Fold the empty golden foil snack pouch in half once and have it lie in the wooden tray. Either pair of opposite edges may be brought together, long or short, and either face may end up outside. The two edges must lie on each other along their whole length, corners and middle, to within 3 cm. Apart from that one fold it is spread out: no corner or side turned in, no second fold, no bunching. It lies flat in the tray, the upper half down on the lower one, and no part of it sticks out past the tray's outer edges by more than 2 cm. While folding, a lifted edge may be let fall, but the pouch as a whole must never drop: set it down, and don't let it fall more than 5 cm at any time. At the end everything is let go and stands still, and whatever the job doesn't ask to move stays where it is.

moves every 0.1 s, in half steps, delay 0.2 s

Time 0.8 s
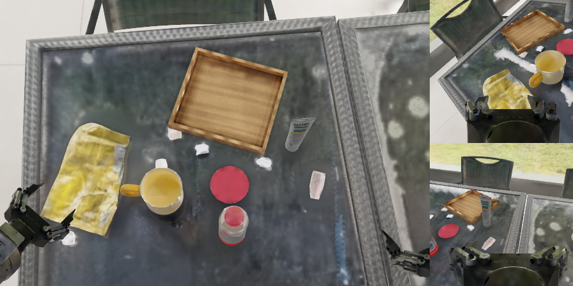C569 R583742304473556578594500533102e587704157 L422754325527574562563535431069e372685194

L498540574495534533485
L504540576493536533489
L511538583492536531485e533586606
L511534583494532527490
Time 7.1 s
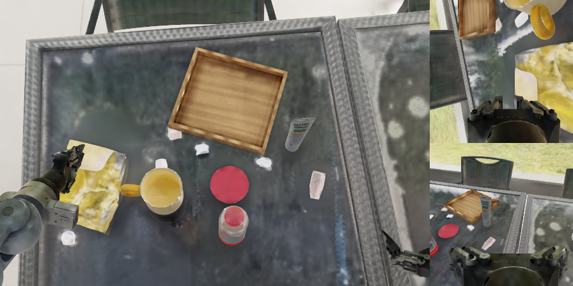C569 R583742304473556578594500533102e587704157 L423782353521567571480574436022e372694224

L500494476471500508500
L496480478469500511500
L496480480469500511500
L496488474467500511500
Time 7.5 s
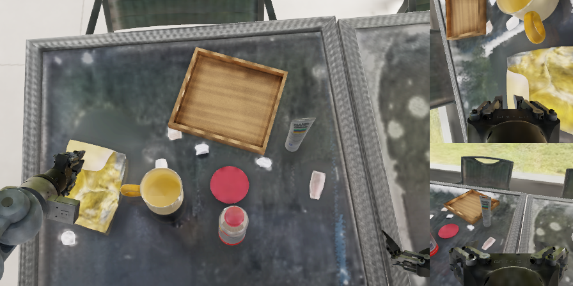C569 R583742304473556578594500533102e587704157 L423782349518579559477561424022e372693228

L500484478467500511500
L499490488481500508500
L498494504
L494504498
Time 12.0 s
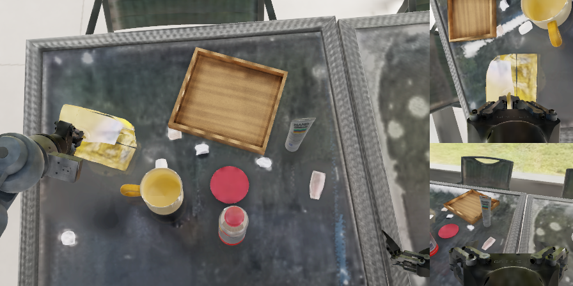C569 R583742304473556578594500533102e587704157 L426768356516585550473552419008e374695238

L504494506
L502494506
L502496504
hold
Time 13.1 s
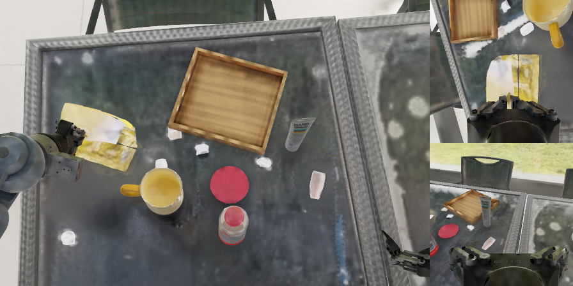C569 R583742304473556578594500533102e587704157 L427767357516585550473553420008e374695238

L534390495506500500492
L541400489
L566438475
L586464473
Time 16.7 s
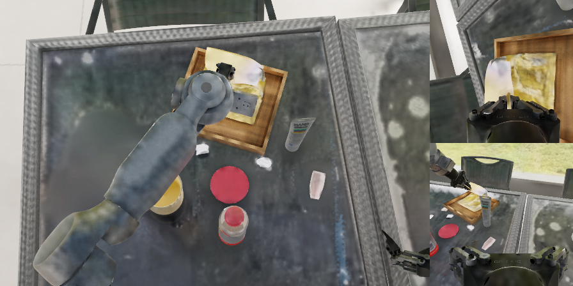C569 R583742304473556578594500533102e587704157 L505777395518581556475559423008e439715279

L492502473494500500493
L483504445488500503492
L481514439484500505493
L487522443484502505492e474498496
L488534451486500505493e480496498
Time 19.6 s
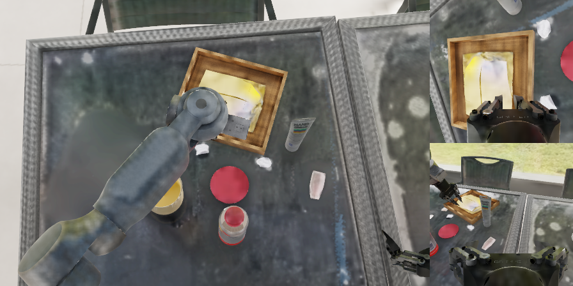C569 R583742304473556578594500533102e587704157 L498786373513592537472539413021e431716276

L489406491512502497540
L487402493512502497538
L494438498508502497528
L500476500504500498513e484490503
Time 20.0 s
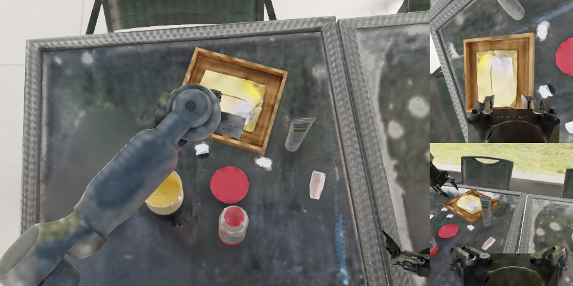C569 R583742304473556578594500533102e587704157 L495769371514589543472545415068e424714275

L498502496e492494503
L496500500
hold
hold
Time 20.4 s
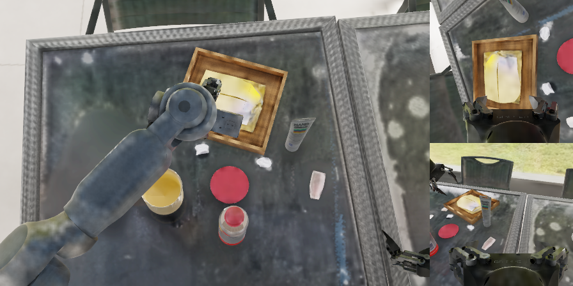C569 R583742304473556578594500533102e587704157 L495766371515588544473547416081e421713276

hold
hold
hold
hold
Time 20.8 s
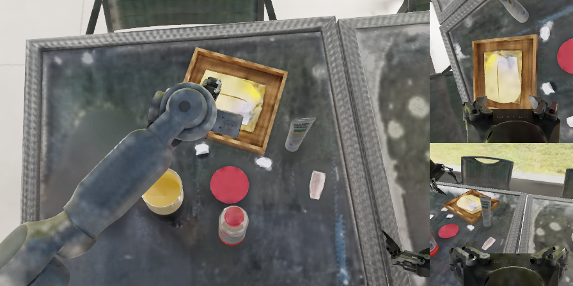C569 R583742304473556578594500533102e587704157 L495766371515588545473547416081e421713276

hold
hold
hold
hold
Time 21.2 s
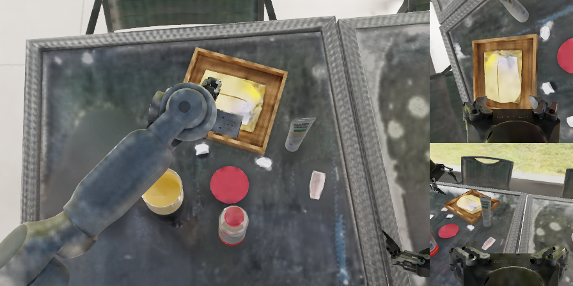C569 R583742304473556578594500533102e587704157 L495766371515588545473547416081e421713276

hold
hold
hold
hold
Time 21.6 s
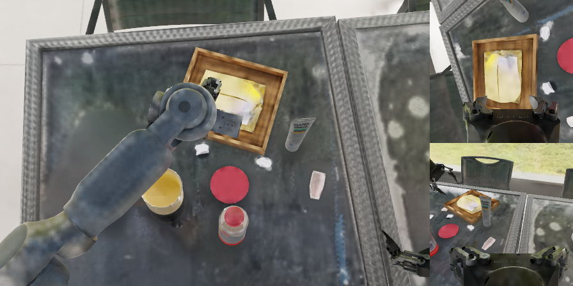C569 R583742304473556578594500533102e587704157 L495766371515588545473547416081e421713276

done
